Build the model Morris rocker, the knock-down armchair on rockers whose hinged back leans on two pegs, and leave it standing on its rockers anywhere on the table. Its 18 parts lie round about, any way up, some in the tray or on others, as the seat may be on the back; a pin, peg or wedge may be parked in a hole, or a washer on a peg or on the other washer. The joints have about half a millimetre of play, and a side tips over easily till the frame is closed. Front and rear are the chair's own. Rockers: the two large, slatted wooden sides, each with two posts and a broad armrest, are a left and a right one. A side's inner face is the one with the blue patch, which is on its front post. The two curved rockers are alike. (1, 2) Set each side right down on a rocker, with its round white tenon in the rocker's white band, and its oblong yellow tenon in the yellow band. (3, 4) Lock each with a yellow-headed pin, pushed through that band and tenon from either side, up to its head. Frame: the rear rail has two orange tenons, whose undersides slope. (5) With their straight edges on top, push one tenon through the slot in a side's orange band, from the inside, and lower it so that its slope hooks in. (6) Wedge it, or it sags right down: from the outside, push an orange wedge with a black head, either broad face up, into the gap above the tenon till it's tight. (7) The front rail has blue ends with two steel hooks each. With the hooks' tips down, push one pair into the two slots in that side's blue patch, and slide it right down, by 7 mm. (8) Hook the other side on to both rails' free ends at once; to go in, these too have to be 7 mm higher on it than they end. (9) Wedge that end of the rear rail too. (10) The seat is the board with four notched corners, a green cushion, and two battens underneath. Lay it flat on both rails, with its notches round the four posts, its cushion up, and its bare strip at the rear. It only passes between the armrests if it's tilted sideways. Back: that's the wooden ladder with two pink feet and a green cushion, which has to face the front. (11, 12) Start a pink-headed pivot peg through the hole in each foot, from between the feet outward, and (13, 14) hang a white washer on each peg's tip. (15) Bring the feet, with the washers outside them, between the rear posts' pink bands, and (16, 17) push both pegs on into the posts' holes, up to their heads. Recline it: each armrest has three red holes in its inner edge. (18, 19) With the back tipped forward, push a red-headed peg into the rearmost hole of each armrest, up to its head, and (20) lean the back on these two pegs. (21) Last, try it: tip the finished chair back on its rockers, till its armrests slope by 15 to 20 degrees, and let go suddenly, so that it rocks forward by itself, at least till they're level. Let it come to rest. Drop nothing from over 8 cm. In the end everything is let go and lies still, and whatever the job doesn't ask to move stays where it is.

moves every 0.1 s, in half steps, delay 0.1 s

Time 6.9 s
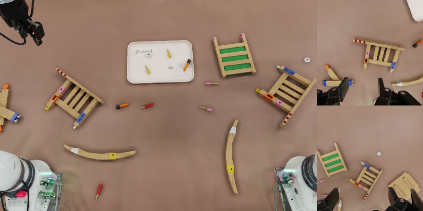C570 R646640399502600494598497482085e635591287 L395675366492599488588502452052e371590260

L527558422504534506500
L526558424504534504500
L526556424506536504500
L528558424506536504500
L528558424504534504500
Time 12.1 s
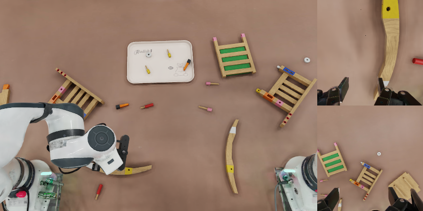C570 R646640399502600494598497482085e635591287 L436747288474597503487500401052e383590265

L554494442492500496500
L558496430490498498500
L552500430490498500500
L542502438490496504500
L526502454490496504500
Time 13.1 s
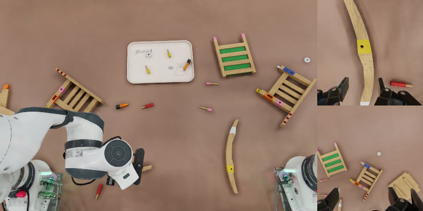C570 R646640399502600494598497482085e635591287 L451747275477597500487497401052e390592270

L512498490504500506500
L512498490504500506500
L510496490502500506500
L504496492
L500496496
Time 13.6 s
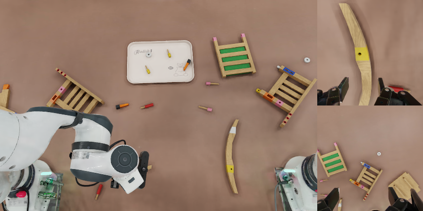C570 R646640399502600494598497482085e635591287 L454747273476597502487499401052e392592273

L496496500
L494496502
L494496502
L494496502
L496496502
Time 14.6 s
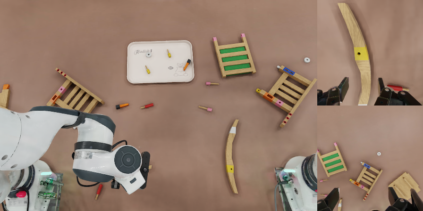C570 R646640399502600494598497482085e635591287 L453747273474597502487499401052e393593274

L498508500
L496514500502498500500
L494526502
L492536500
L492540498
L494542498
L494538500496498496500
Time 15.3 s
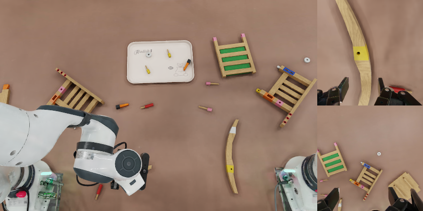C570 R646640399502600494598497482085e635591287 L452751273472596504487501401052e396594277

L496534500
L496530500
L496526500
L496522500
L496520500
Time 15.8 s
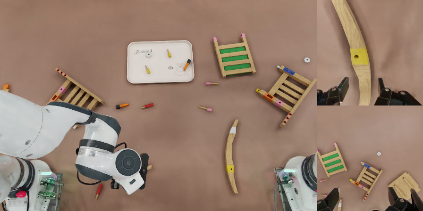C570 R646640399502600494598497482085e635591287 L451755273472596503488500401052e400596281

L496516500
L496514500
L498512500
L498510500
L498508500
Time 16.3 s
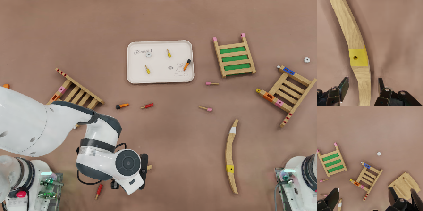C570 R646640399502600494598497482085e635591287 L451756273472596503488500401052e401597282

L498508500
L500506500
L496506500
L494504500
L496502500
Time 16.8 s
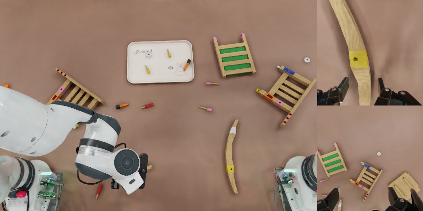C570 R646640399502600494598497482085e635591287 L451757273474597502488499401052e401597283

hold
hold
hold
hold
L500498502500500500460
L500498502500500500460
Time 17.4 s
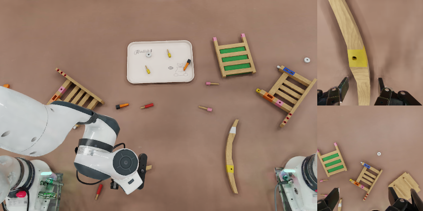C570 R646640399502600494598497482085e635591287 L450758273474597502488499401052e401597283

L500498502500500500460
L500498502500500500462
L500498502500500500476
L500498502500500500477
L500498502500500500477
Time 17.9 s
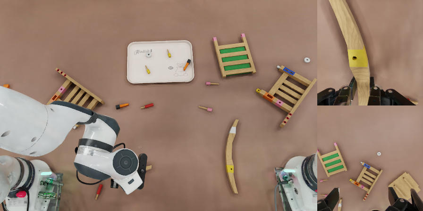C570 R646640399502600494598497482085e635591287 L450757273474597502488499401023e401597282

L500498502500500500477
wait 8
L500494502
L500492502
L500482502
L498474500
L496458498
L494442498
L492426500500492504490
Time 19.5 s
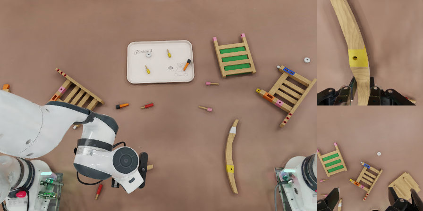C570 R646640399502600494598497482085e635591287 L452754273475597501490498401023e397595278

L492414504502484504490
L496414506500472504490
L500418506498464506490
L506434504496456506490
L512446498494452508490
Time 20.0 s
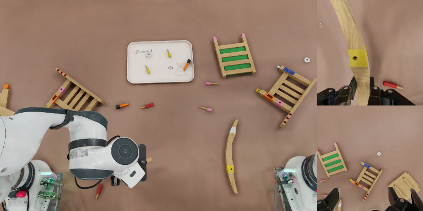C570 R646640399502600494598497482085e635591287 L452740274474596496508498400023e387591268

L516460494490448510490
L520466492490444512490
L522470490488444512490
L524472490488442512490
L526476488486442514490
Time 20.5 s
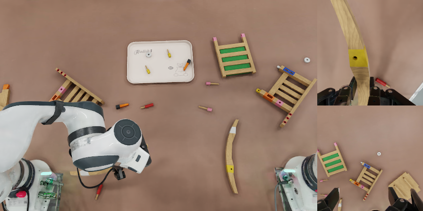C570 R646640399502600494598497482085e635591287 L454734275473595485540497408023e385590266

L528478488484442514490
L530482486484444516490
L532484486482444516490
L534488484480442518490
L536490484480442518490
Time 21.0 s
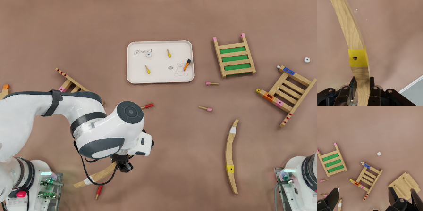C570 R646640399502600494598497482085e635591287 L457730276475593472569497427023e385591268

L538492486478442518490
L540494488478444518490
L542494488478444520490
L542496490476444520490
L544496490476444522490
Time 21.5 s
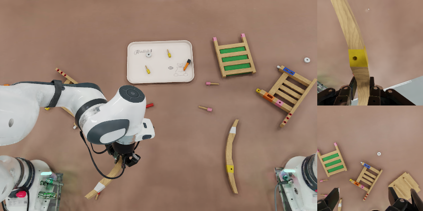C570 R646640399502600494598497482085e635591287 L461729276480589458589499455023e388592274

L544498492476446522490
L546498494474446522490
L548498496474446522490
L548500498472446522490
L548500500472446522490
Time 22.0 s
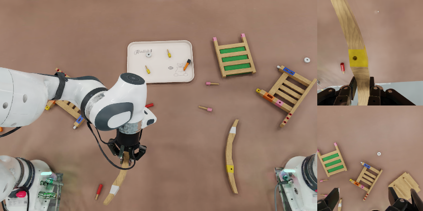C570 R646640399502600494598497482085e635591287 L467729278487583445599506486023e392593282

L550498502472446524490
L552498504472448524490
L552496508470448524490
L554498510468448524490
R482508492500492500500 L554498514468448524490
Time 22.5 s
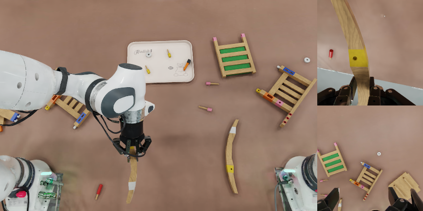C570 R646640399502600494598497482085e634591287 L474728281498575434597518517023e395596289

R466516484500482498500 L554498516468450524490
R442528472502472498500 L552498516468454524490
R424536460504462496500 L550498516468456522490
R430532454504464496500 L546498512470464518490
R432530446506462494500 L544500514470466518490
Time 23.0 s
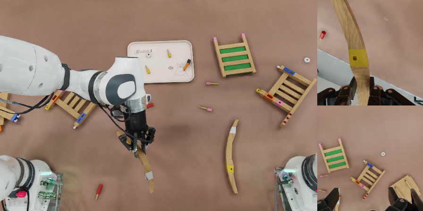C570 R636644398502600493600498496085e633590284 L480728285509567426586533540023e397599296

R436530442506460492500 L544498516470466518490
R444530444506462492500 L542498516472468516490
R440534444506460492500 L542498520470468516490
R438536444506458492500 L542496522470466518490
R442534448506460492500 L542496522470468516490
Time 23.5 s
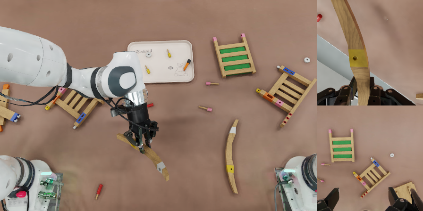C570 R622650390504600495598497519085e632589275 L485728289518560422574544551023e398602302

R440534448508460490460 L542494524468468516490
R440534448508458490460 L544492526468466516490
R444532452508460492460 L542492526468468516490
R442532450508458492466 L542490530468468516490
R442532450508458492481 L542488534466468516490
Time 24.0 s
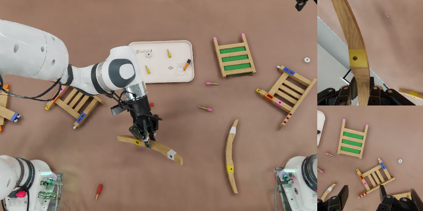C570 R608657383507600498591494541044e632589269 L490727295529552420559556558023e398605306

R448530452508460492493 L540488534468470516490
R444532452508460492500 L540488536466470516490
R442532452508458492500 L540486540464470514490
R446530456508460492500 L540488538466472514490
R444530456508460492500 L538488542464472514490
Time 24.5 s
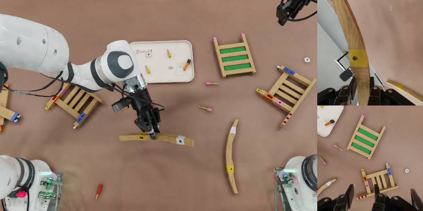C570 R594664376509600501579492561037e631589264 L495724302539545420543569559023e398607310

R444530454508458492500 L540488546462470514490
R448528458508460492500 L538488544464472512490
R446528458510458492500 L536488550464472512490
R444528458510458494500 L536486552462470512490
R448526460510460494500 L534486552462472512490
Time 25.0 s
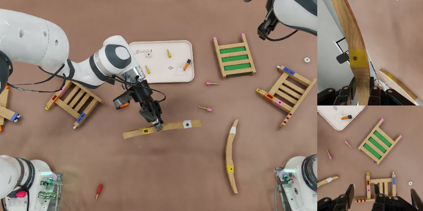C570 R580670369511599505562490578037e631589262 L499721310550536421527580554023e398610315

R446528458508460494500 L534488556462472510490
R444528458508458494500 L534488560460472510490
R448526462508460494500 L532490556462474510490
R444528462510458494500 L530490560462476510490
R440530462510458494500 L528492562460476508490
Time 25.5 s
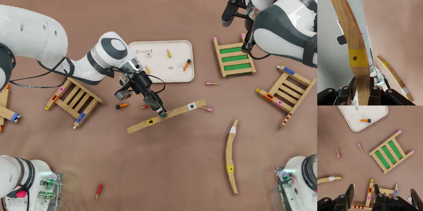C570 R567677362511599509542487590037e631589261 L503718320561528425513589544023e396613319

R444530466508460494500 L528492560462476506490
R440532466508460494500 L524494554464480506490
R436534468506458492500 L522498548468482504490
R438534474506460494500 L520498542470484504490
R432538474506458494500 L518500530476490502490
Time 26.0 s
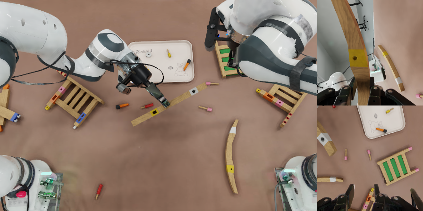C570 R554682354510598514519484597037e630589261 L505716329569520430505595532023e396615322

R428540474506458494500 L514502518482494500490
R434538476504460494500 L512502510484496500490
R430538474504458494500 L512504508486496498490
R426538474504458494500 L510504508486496498490
R430536476506460494500 L510504506486498498490
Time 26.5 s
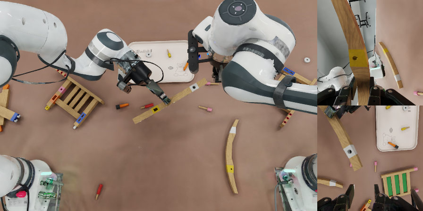C570 R541689347508598518495483598037e627589264 L506716331570518431504596529023e396617324

R424536476506460494500 L508506506488498498490
R420536473504458494500 L506504506492498500490
R422532477504460494500 L504502506
R422528479504460496500
R428524484504464496500 L500496500
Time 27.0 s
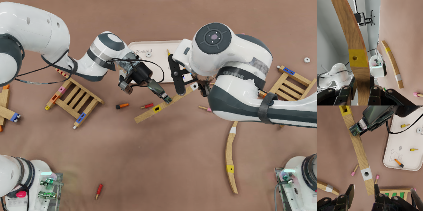C570 R529696340507597521473481594037e622590269 L507717332571514431504597524023e396619326

R436520488502468496500 L500494498
R444516492502474496500 L498496496
R454512496502478498500 L498498496
R458508500502482498500 L498498496
R464506500504484498500 L498498496
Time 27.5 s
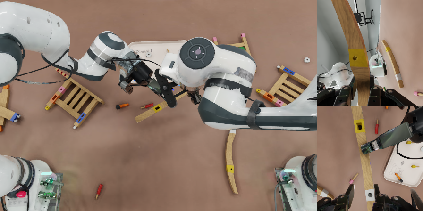C570 R521700337505597522459482590037e618590273 L507717332571514431504597524023e396620326

R468506500504484498500 L498498496
R468506500504484498500 L498498496
R470506500502486498500 L498498496
R470504500502486498500 L498500494
R472502502502488498500 L498500494
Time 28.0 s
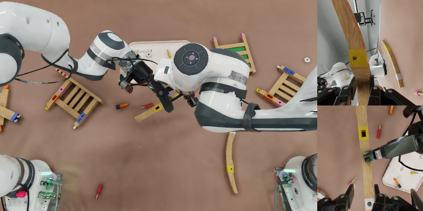C570 R518701335504597523454482587037e617591275 L507716332571514431504597524023e396619326

R476500504504490500500 L498502494
R480500506504492500500 L498504494
R484498506504494500500 L498504496
R486498506502494500500
R486498506502494500500
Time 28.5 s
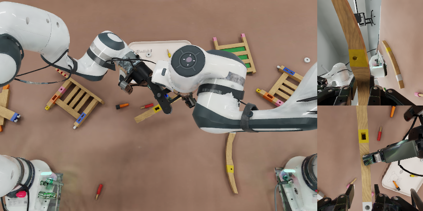C570 R516702335504597523452482586037e616591276 L507716331570514430504597524023e396619325

R486498506502494500500
R488498506
R492500504
R496500502
hold
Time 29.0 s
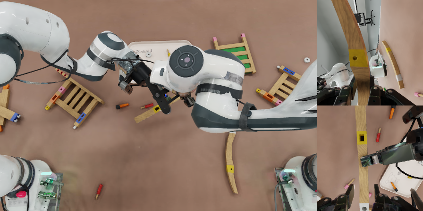C570 R515702336503597524450481585037e615591277 L507716331571515431504597524023e396619325

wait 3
R502500498
R502504496502502498500
R502508494
R502512492504502498500
R502520492
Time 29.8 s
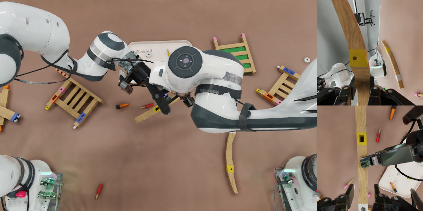C570 R514702336503597525449481584037e614591277 L507716331571515431503597524023e396619325

R504524492504506498500
R504530494502506500500
R506534498502508500500
R506538500502506500500
R508540502502508500500
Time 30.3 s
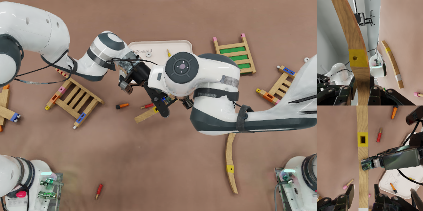C570 R514706336505596526448480583037e613592279 L507716331571515431503597524023e396619325

R510540504500506502500
R510538504500506502500
R512528504500506502500
R514526506502508502500
R514524508502508502500
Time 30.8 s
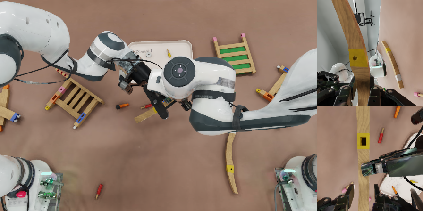C570 R513711336505597525447481583037e611593282 L507716331571515431503597524022e396619325

R514524508502508502500
R516524508502508502500
R516526508502508502500
R516522506502508502500
R514520506502508502500
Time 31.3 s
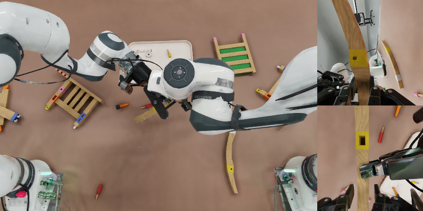C570 R514714337505597526448481583037e610594283 L507716331571515431503597524022e396619325

R514514504502508502500
R514510504502508502500
R514508504502508502500
R514508504502508502500
R514508504502506502500
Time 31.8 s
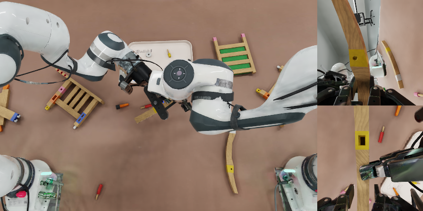C570 R514715337505596526448481583037e609594284 L507716331571515431503597524022e396619325

R514506502
R512504502
R508498502
R506494502
R502492500
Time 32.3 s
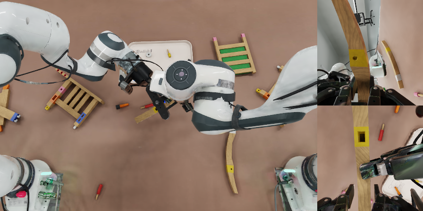C570 R515717337505596526450480584037e609594284 L507716331571515431503597524022e396619325

R502492500
R502492498
R502492498
R502494498
R504496498
R504498498
R504500498
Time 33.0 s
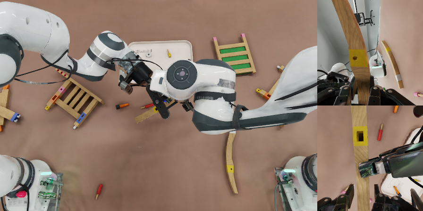C570 R515716338505596526450479584037e610594284 L507716331571515431503597524022e396619325

hold
hold
hold
hold
R498500498498500500463
R498500498498500500463
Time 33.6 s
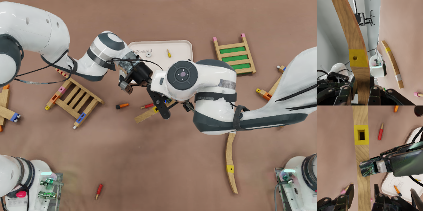C570 R515716337505596527450479584037e610594283 L507716331571515431503597524022e396619325

R498500498498500500463
R498500500498500500477
R498500500498500500479
R498500500498500500479
R498500500498500500479
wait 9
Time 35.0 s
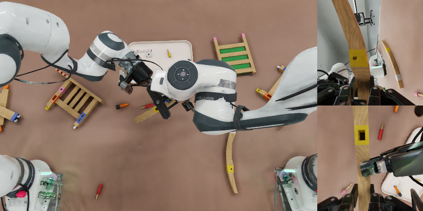C570 R516716337505596526450480584022e610594283 L507716332571515431503597524022e396619325

hold
hold
L500500500500500500518
L500500500500500500518
L500500500500500500518
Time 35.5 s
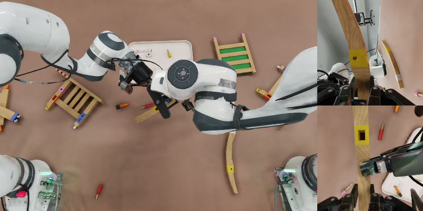C570 R515716337505597526450480584022e610594283 L507716332571515431503597524027e396619325

L500500500500500500513
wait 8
L496500500
L492500502
L486500504
L480500504
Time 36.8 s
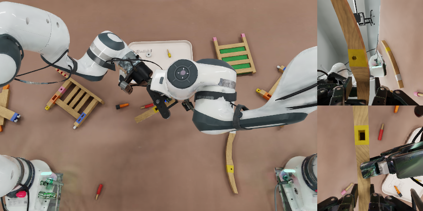C570 R515715337505597526450480584022e610594284 L507717332571515431503597524040e396619325

L466498506
L454496506
L444492506
L442492504
L444492502
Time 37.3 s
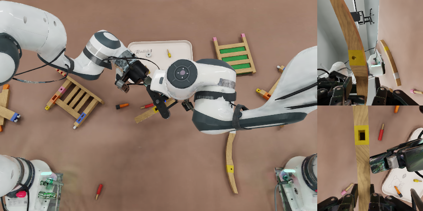C570 R515716337505597525450480585022e610594284 L502717335572515432503597524040e394618325

L448494498
L458496492500508500500
L462498490500508500500
L462498490500508500500
L460500492500508502500
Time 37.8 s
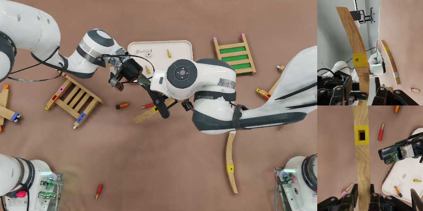C570 R515716337505597525450480585022e610594284 L498716336573514433504597524040e392617325

L458498492500508502500
L460498492500506502500
L466496490500506502500
L472498488502506502500
L476498486502508502500
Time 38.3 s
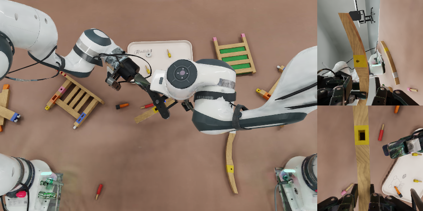C570 R515716337505597525450480584022e610594284 L495716337573514433504597524040e391617325

L478498486500508502500
L478500488500508502500
L482498490
L488498494
L494498498
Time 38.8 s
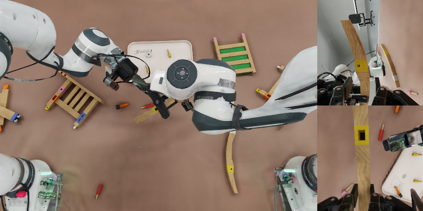C570 R515716337505597525450480584022e610594284 L492716335571514431504597524040e390616325

hold
hold
hold
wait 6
R520488490500504500490
R538478478498506500490
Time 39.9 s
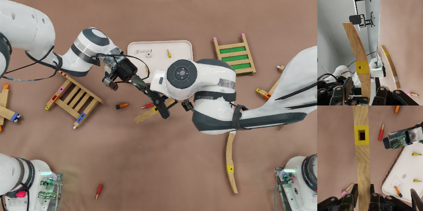C570 R515716337505597525450480584021e611593282 L492716335570514430504597524040e390616325

R568458470496514502490
R598438461492520504490
R616428475490528506490
R626428493490532506490
R604444501492528506490
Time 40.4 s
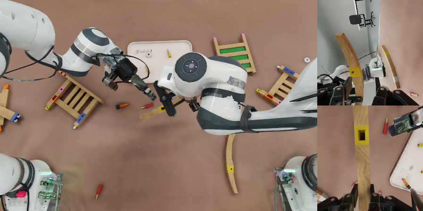C570 R526708335508598520461485591021e616591276 L492716335570514430504597524040e390616325

R596466519490534508490
R588482531486540510490
R590500543482548510490
R592510549482554510490
R588530543484552510490
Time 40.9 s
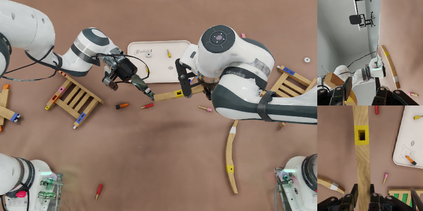C570 R541704342509599510484491598021e624589270 L492716335570514430504597524040e390616325

R582548531486552510490
R560548512490542510490
R546564504494536510490
R534578502496532510490
R534590502494530510490
